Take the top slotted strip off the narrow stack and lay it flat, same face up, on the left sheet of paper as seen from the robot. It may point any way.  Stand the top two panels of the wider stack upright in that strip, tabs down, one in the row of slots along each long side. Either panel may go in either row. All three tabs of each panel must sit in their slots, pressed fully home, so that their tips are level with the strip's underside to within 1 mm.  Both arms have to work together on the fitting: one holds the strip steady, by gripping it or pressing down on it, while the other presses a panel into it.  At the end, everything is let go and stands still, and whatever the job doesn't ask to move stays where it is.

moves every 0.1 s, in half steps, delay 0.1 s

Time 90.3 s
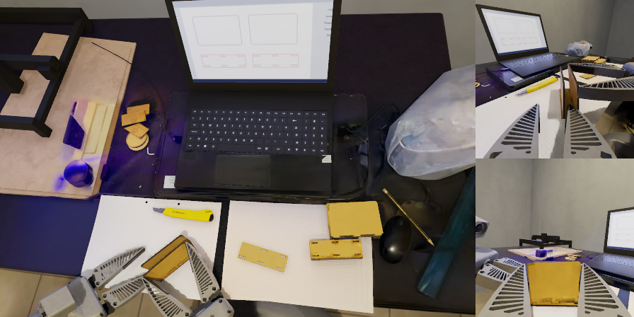C564 R436684284439494579579495561097e541646180 L422699288571536560562508422050e359635161

R500504498497500505500 L499506496
R500504498 L499506496
R500506498496498503500 L499506496
R500506500 L499506496
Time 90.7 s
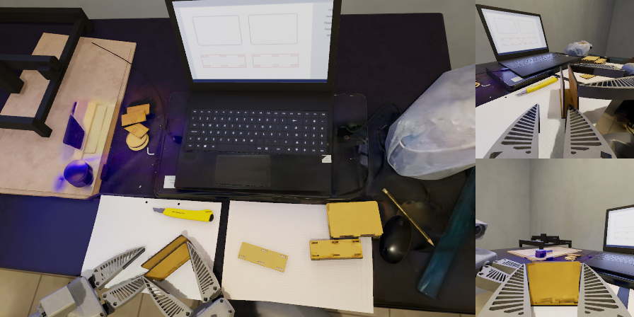C564 R436684285439494579579498561097e540646180 L422699288572536560562508422050e359635161

R500506498498496502500 L499506496
R500506498 L499506496
R500506500498496500500 L499506496
R500506498 L499506496
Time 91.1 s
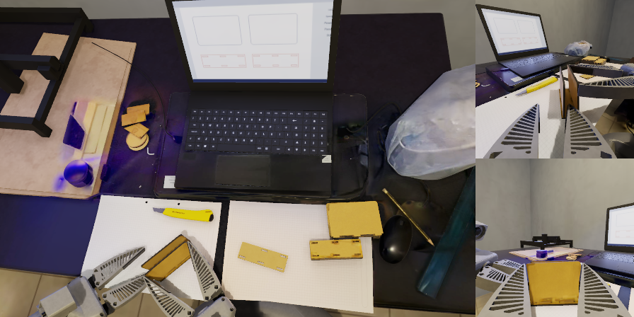C564 R437684285438494578578500562097e540646180 L422699288572536560562508422050e359635161

R501506496 L499506496
R503506495500500498500 L499506496
R503508495 L499506496
R503508495 L499506496
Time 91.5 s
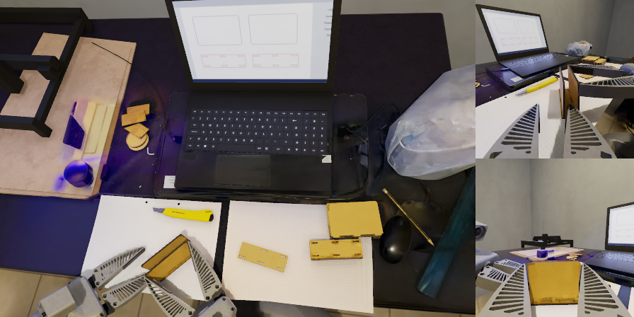C564 R437684285437494578578500563097e541646180 L422699288572536560562508422050e359635161

R503508493498502500506 L499506496
R503508495 L499506496
R503508495 L499506496
R502506498 L499506496
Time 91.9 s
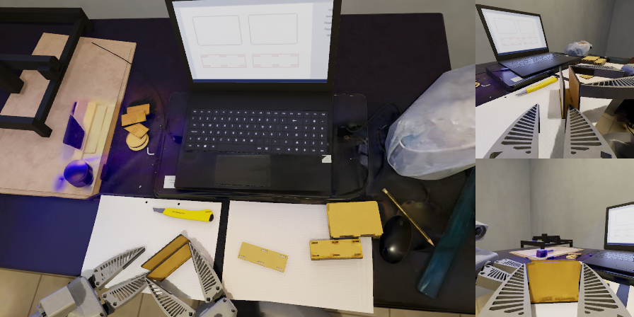C564 R437685284438494578578500562096e541646179 L422699288572536560562508422050e359635161

R502506498 L499506496
R502506498 L499506496
R502504498 L499506496
R502504498 L499506496
R502506498 L499506496
R500506498 L499506496
R500506498 L499506496
R502506498 L499506496
R503504495 L499506496
R503504495 L499506496
R503506495 L499506496
R504506497 L499506496
R504506497 L499506496
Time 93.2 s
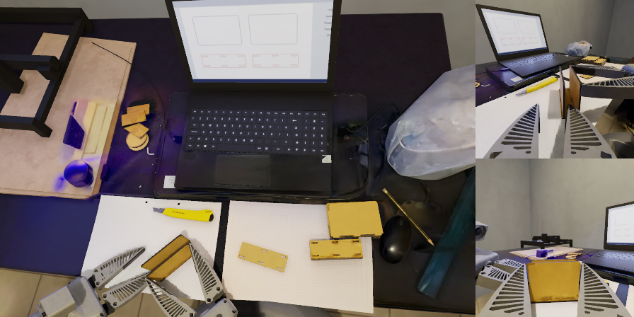C564 R438685284438494578578501562096e541646179 L422699288572536560562508422050e359635161

R502504498 L499506496
R502504498 L499506496
R504506497 L499506496
R502506498 L499506496
R502504498 L499506496
R502504498 L499506496
R502506498 L499506496
R502506498 L499506496
R502504498 L499506496
R502504498 L499506496
R502506498 L499506496
R502506498 L499506496
R502504498 L499506496
R502504498 L499506496
R502504498 L499506496
R502506498 L499506496
R502506498 L499506496
R502504498 L499506496
R502504498 L499506496
R502504498 L499506496
R502504498 L499506496
R502504498 L499506496
R502506498 L499506496
R500502498500500498519 L499508496
R500500498500500498519 L499508496
R502494500500500500513 L499506496
R504492501 L499506496
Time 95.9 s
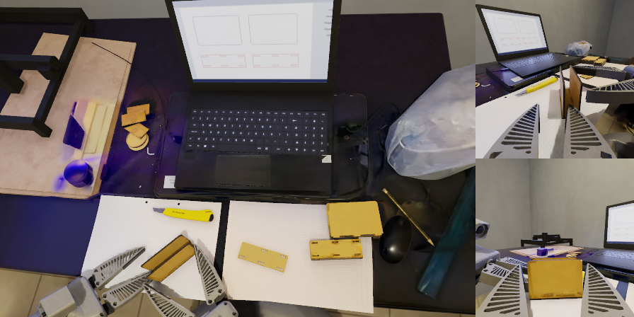C564 R438685283438495578578500562114e543646179 L422699288572536560562508422050e359635161

R509486492 L499508496
R516482483 L499508496
R529468477 L499506496
R538458473 L499506496
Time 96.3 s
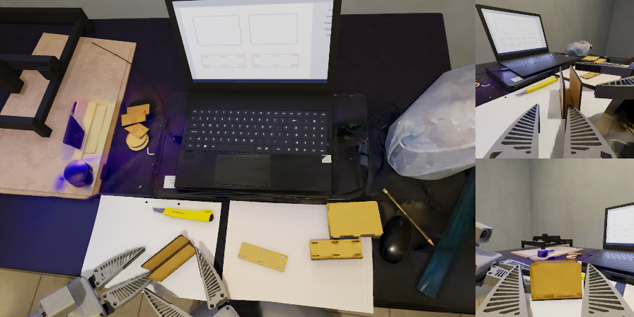C564 R440682279438495578578501562115e548644178 L422699288572536560562508422050e359635161

R541454479 L499508496
R540456485 L499508496
R526472496 L499506496
R512488502e511496492 L499506496
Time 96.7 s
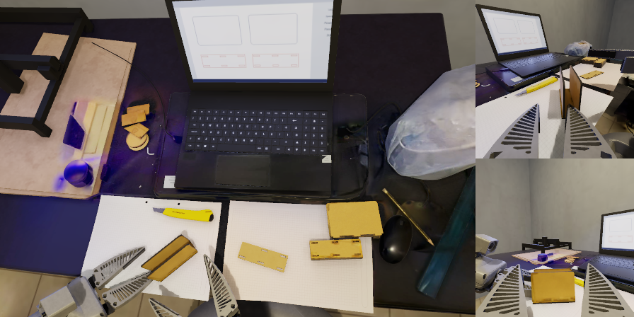C564 R447674276438495578578501562115e558639176 L422699288572536560562508422050e359635161

R503498504e501502492 L499508496
L499508496
L499506496
R500496502 L499506496
